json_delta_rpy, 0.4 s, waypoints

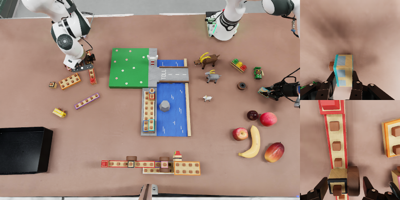R 241 -390 37, -26 -9 -96, 28 -96 1, 68. L 448 720 31, -30 -41 -86, 81 -59 0, 32. Camera 855 34 1047, -33 -1 -94, 0 100 -2

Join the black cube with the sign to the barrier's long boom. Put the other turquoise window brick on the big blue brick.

{"right": {"position": {"x": 0.2, "y": 1.3, "z": 5.1}, "rotation": {"roll": 0.4, "pitch": -0.3, "yaw": -0.1}}, "left": {"position": {"x": 0.4, "y": 0.5, "z": 13.7}, "rotation": {"roll": -0.1, "pitch": -0.1, "yaw": -0.1}, "grip": 0.00}}
